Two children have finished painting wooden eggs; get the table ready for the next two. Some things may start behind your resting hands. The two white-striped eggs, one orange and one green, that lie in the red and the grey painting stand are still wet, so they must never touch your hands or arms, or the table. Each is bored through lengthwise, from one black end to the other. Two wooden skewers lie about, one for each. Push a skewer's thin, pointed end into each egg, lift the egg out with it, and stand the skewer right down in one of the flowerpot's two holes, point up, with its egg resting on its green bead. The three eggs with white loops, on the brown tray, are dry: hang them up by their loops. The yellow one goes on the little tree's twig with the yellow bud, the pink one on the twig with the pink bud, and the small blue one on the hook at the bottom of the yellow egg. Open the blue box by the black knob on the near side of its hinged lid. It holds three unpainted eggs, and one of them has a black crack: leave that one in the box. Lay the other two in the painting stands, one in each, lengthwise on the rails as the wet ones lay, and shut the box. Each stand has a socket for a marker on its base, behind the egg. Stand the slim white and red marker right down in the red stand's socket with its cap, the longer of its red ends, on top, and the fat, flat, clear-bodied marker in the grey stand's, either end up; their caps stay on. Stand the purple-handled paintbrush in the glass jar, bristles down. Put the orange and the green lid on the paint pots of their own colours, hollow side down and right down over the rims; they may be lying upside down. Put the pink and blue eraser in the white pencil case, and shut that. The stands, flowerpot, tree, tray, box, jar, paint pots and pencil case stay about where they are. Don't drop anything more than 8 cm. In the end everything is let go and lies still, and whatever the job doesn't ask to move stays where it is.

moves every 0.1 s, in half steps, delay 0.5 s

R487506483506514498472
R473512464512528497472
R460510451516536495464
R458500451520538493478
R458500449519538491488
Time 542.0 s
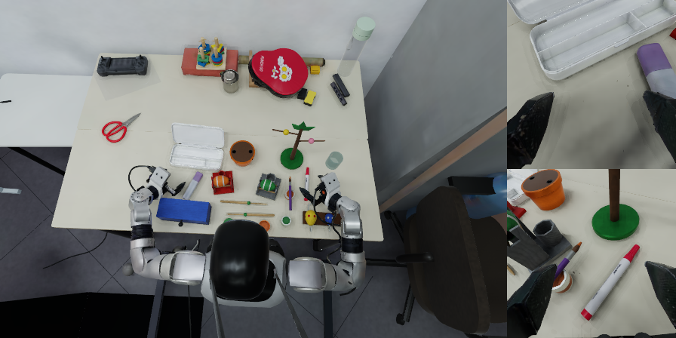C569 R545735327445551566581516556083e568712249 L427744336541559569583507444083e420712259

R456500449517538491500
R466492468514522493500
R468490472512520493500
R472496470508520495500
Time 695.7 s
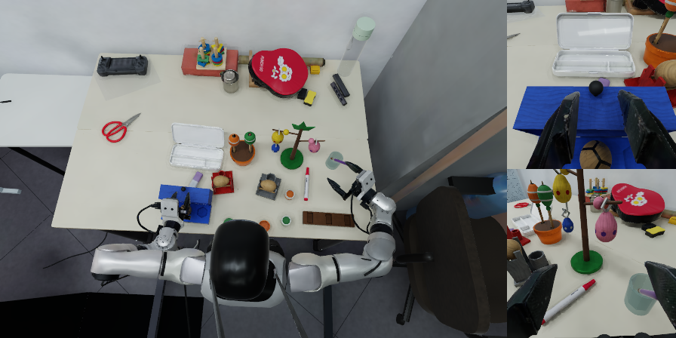C569 R564715332434519572574501568082e577684261 L440722313507534594600499493036e415669258

hold
hold
L501504520
L505510538502498500500
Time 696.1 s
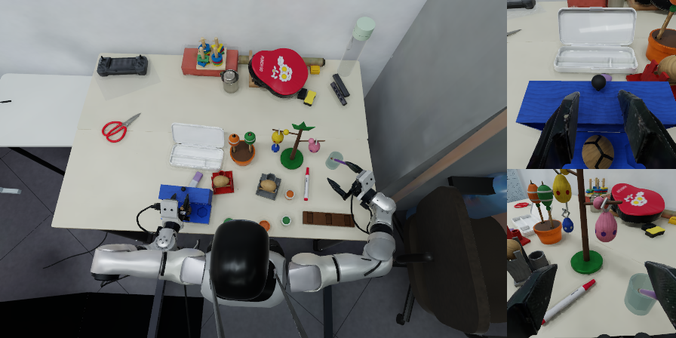C569 R564715332434519572574501568082e577684261 L440723313507536593600500493036e415669258

L503510542
L500510532
L498504522
L499500518
L501496512502500500474
L501496508502500500474
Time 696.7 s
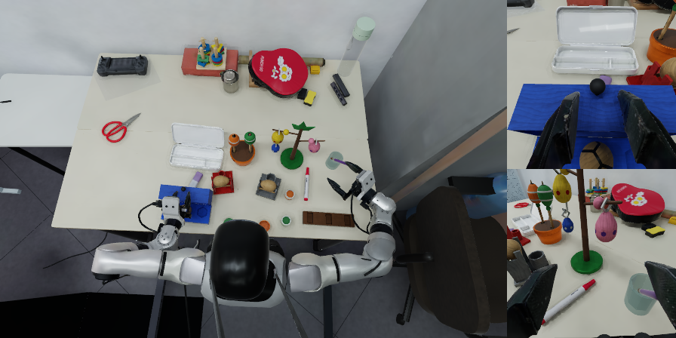C569 R564715332434519572574501568082e577684261 L441724316507536593600499493036e415671259

L501494508502502500486
L500494506504502500495
L502494506504502500495
L500494506504500500495
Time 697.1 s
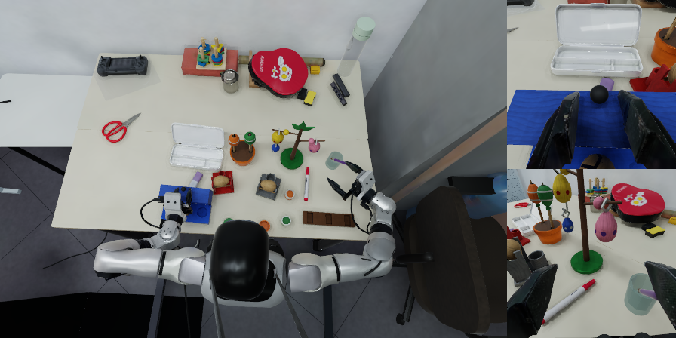C569 R564715332434519572574501568082e577684261 L441726319506537593600500494030e414673260

L502494502502500500504
L502492498
L501492488
L501490482
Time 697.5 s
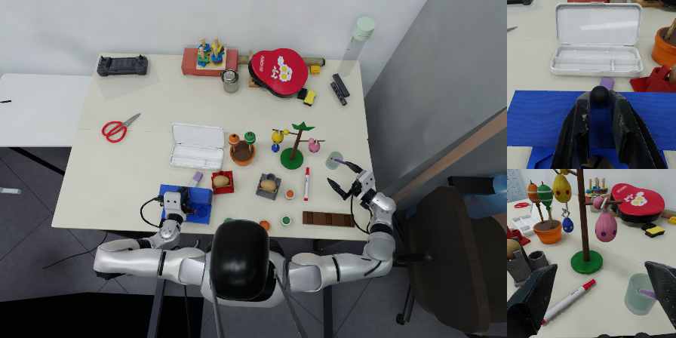C569 R564715332434519572574501568082e577684261 L441726319506537593600500493016e414673260

L500490472
L500490468
L499492464
L499494462
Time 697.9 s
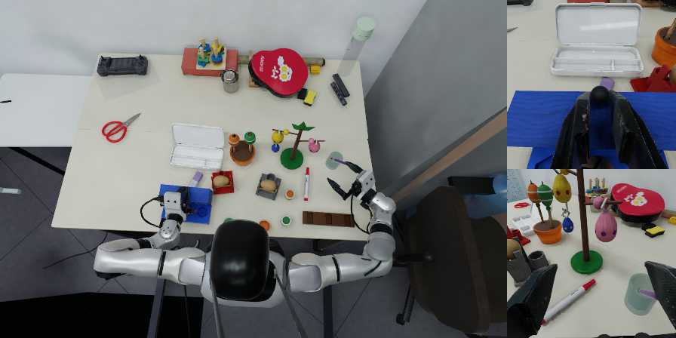C569 R564715332434519572574501568082e577684261 L441726319506537593600501493016e414673260

L499498460
L497502460
L497506460
L497510460
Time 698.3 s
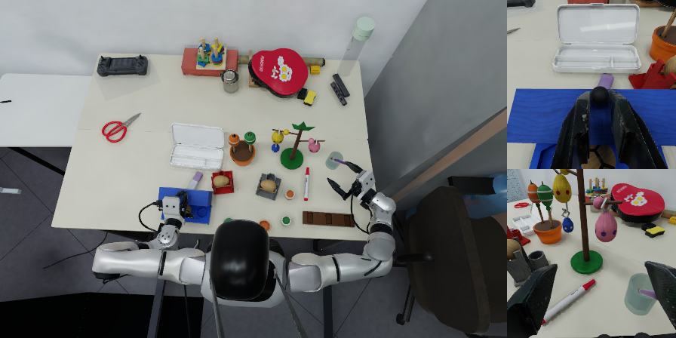C569 R564715332434519572574501568082e577684261 L440725315506536593600501493016e415672259

L497514460
L497520458
L497524458
L495526458
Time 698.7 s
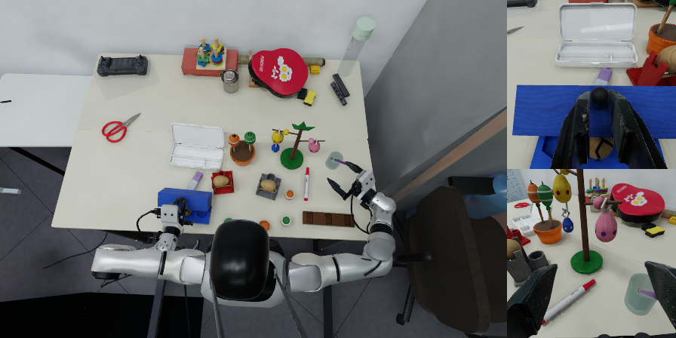C569 R564715332434519572574501568082e577684261 L440724309506535593600501493016e415671259

L495530458492500501500
L495536456492500503500
L495540456490500503500
L495544456490502505500
